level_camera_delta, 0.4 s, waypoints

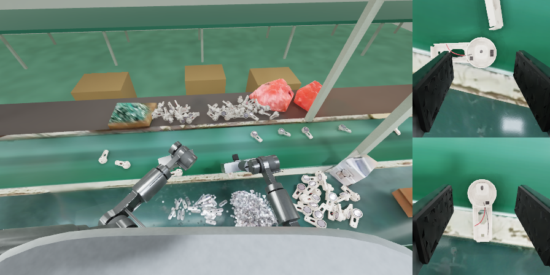R 141 837 543, -12 82 56, 98 0 21, 48. L -157 839 532, -11 94 33, 95 0 33, 47. Base. Camera 946, 0 75 66, 100 0 0

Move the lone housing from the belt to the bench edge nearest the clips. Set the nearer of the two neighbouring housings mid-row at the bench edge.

R500505500500500500499 L500504500500500500498 B500500500
